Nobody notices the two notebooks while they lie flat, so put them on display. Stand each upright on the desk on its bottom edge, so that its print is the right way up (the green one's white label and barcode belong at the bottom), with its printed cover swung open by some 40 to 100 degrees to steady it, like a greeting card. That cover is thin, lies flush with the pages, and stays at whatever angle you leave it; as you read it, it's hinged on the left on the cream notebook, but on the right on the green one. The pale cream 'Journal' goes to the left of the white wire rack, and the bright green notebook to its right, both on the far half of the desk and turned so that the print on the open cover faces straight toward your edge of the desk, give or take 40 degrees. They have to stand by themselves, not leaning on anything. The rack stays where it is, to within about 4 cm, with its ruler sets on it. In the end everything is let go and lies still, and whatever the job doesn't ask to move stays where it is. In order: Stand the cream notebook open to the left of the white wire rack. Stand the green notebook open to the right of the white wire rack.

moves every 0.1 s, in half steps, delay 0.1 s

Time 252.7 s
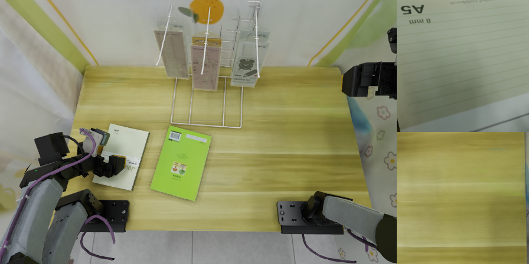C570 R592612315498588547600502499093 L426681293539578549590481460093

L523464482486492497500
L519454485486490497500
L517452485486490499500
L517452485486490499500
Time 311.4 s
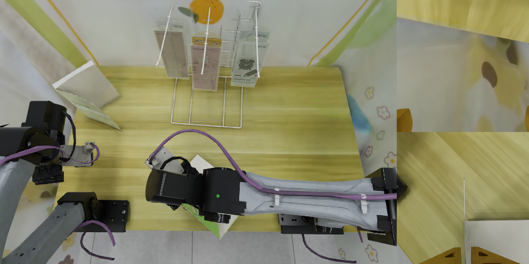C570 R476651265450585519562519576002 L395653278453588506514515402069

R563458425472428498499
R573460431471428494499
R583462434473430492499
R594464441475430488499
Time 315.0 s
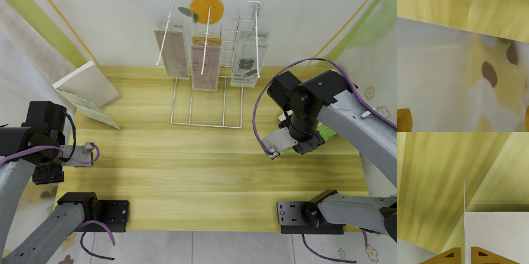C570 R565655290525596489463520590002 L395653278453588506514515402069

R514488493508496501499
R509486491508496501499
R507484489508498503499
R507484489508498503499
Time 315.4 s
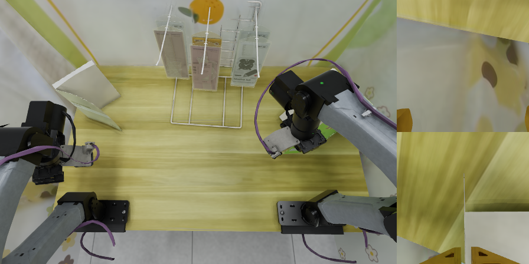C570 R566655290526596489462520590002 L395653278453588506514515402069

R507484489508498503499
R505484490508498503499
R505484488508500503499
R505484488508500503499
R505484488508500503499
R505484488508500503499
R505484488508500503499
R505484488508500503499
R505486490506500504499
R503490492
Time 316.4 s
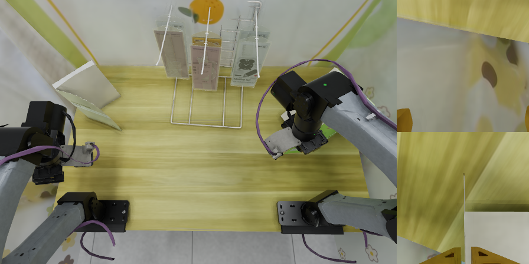C570 R567654290525597493461517591002 L395653278453588506514515402069

R503496492
R502498494
R502498494
R502498494
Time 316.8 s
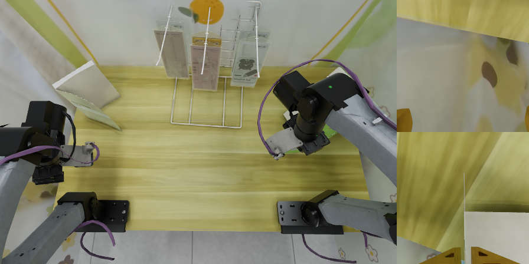C570 R567654290525597494461516591002 L395653278453588506514515402069

R501498492
R502498494
R502498494
R502498494
R502498494
R502498494
R502498494
R508500499502498496499
R514502505503498492499
R525506516509496483499
R536508529514496477499
R541510541518496473499
R542512549522496470499
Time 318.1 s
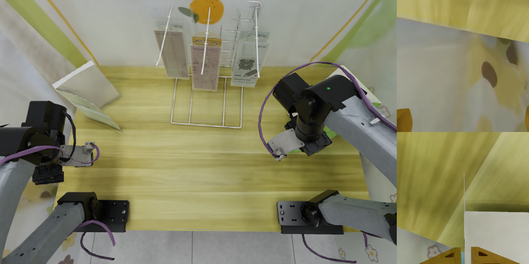C570 R571655291533594496461517591002 L395653278453588506514515402069

R544514559524496470499
R549518565526494470499
R550526575526496472499
R550530581526496472499
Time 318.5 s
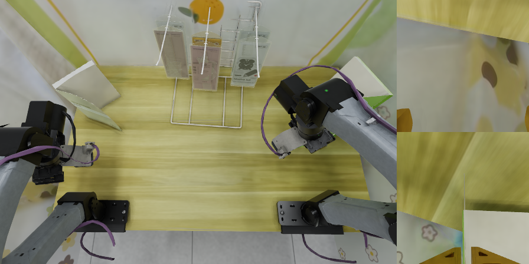C570 R578657296544589505462514591002 L395653278453588506514515402069

R544534583526496474499
R540534583526494476499
R534534582526494476499
R530534580528496476499
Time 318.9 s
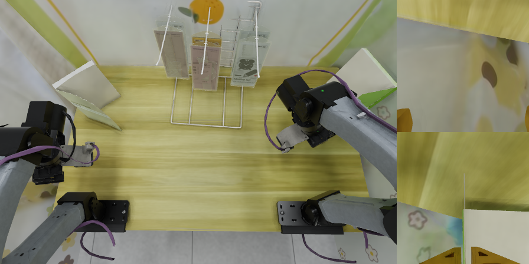C570 R585663303554584511463512592002 L395653278453588506514515402069

R524538576528496476499
R521540573528496478499
R515540567528498478499
R508538560527498480499
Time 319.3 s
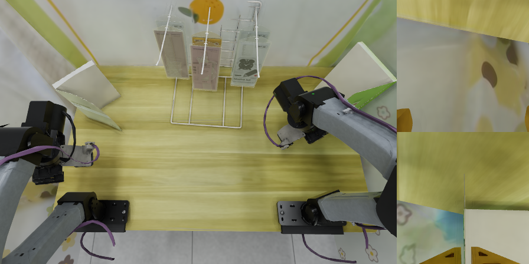C570 R589669309563576517464509593002 L395653278453588506514515402069

R504534554525498482499
R499524544521498488499
R495522536518498493499
R490520529516498495499
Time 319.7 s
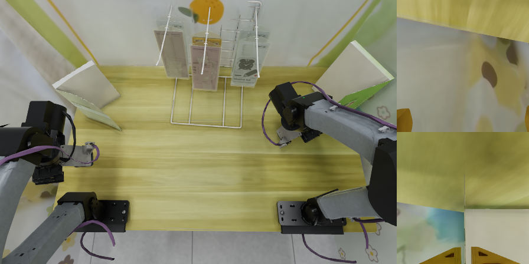C570 R591673313568570521464507593002 L395653278453588506514515402069

R490522525512498495499
R487524521512498495499
R485526519510498497499
R483528517510496497499
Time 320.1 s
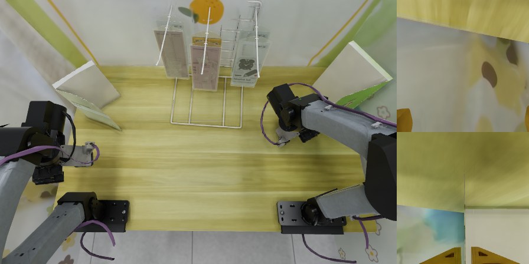C570 R591675314570568522465505594002 L395653278453588506514515402069

R483526517508496499499
R483522515506496500499
R485518515
R485518513
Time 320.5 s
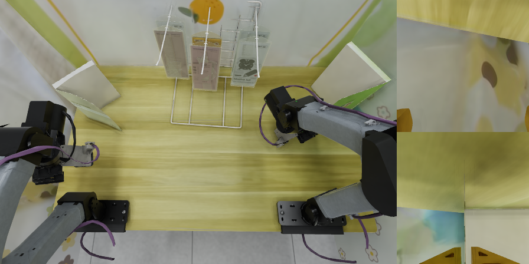C570 R591676314571566523466504594002 L395653278453588506514515402069

R485516513
R485516513
R485516513
R485516513
R485516513
R487516513
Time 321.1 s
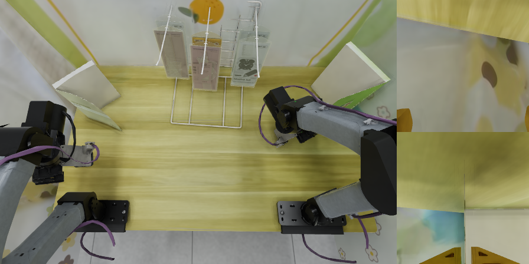C570 R590676315572565524465504594002 L395653278453588506514515402069

R489514509
R490510505500498506499
R492510503498498506499
R492510503498498506499
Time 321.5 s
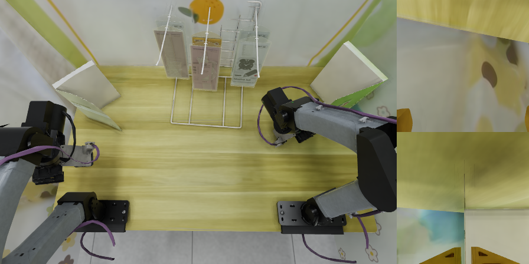C570 R590677315573564525464504593002 L395653278453588506514515402069

R492510503498498506499
R492510503498498506499
R492510503498498506499
R492510503498498506499
R492510503498498506499
R492508503498500506499
R492508503498500506499
R492508503498500506499
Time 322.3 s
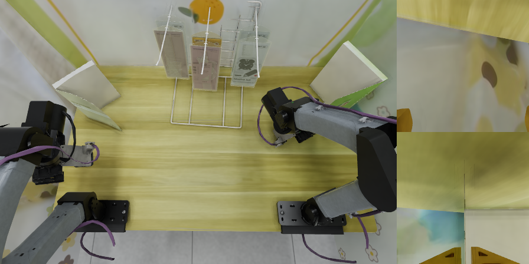C570 R590677315573564525464504593002 L395653278453588506514515402069

R492508501498500506499
R492508501498500506499
R492508501498500506499
R492508501498500506499
R492500501498500506540
R492494501498500506540
R494486498498500504540
R497480492496500500530
R489476491496496498522
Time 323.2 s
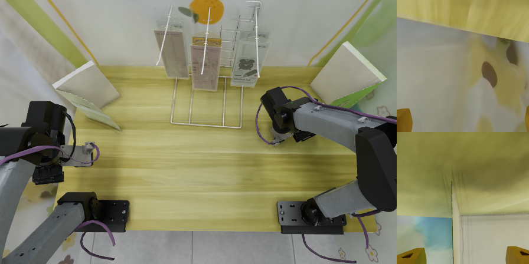C570 R588678316570567527463501593062 L395653278453588506514515402069

R479474485498492498508
R464468477498484498500
R456464469498478498500
R453460457498474496500
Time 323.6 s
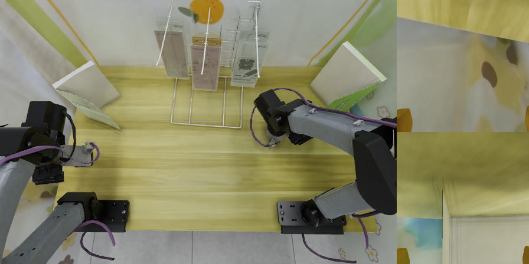C570 R580677316566567535453500588069 L395653278453588506514515402069

R460464447496472494500
R481460431493470492500
R498454422493468492500
R518444414493466492500
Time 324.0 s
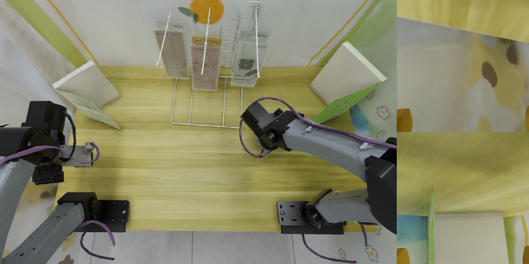C570 R571672310556567548437497578069 L395653278453588506514515402069

R528442412491462491500
R536446411489462487500
R538450409489460485500
R537468431487474483500
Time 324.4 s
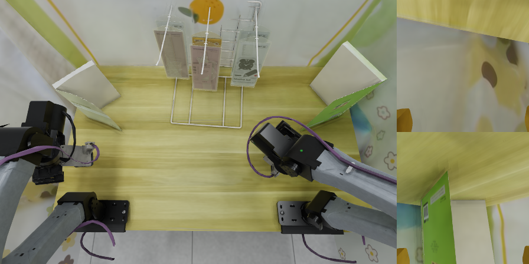C570 R570663299542566562421492561069 L395653278453588506514515402069

R539486453487488481500
R538500471487498481500
R532502478489500483500
R529502482491502487500
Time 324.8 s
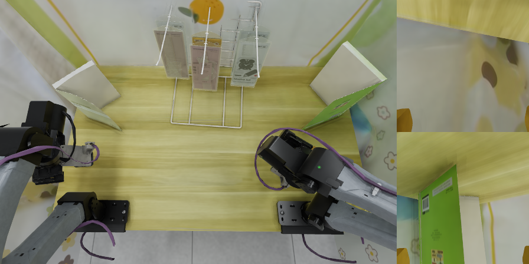C570 R571661295540567563417496556069 L395653278453588506514515402069

R527500482493502488500
R527500484493502488500
R527500484493502488500
R527500484493502488500
R527500484493502488500
R527500484493502488500
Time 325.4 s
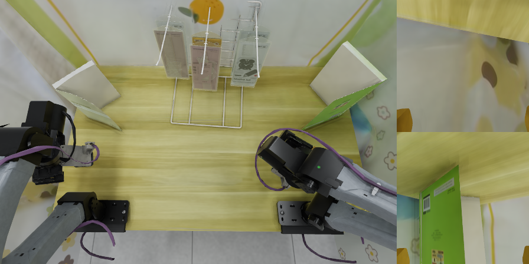C570 R571661295540567563417497556069 L395653278453588506514515402069

R525498484495502490500
R521498486495502492500
R521498488495504492500
R519498489497504492500
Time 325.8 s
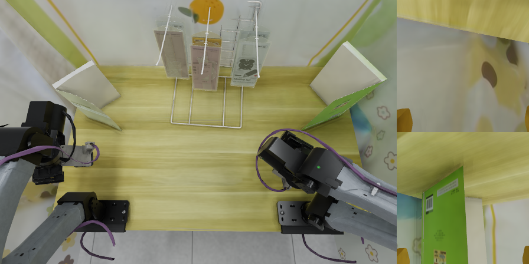C570 R572661295541567562417499556069 L395653278453588506514515402069

R519496489497502492500
R519496489497502492500
R519498489497502492500
R519496489498502494500
R519496489497502492500
R519496489498502494500
R519496489498504494500
R519496491498504494500
R519496491498502494500
R517496491498502494500
R517496491498502494500
R517496491498504494500
R517496491498504494500
R517496491498504494500
R517496491498502494500
R517496491498502494500
R515496491498502494500
R516496493
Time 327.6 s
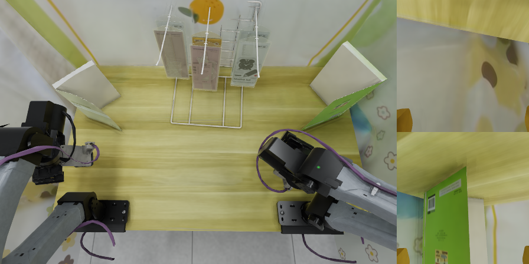C570 R573661294542567561417501556069 L395653278453588506514515402069

R516496493
R514496493
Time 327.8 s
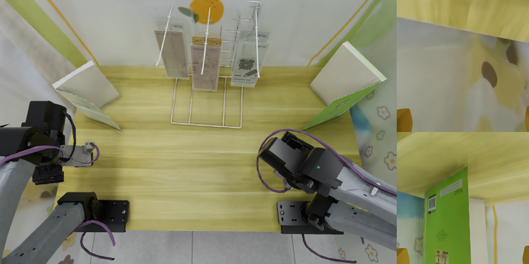C570 R573661294542567561417501556069 L395653278453588506514515402069

done
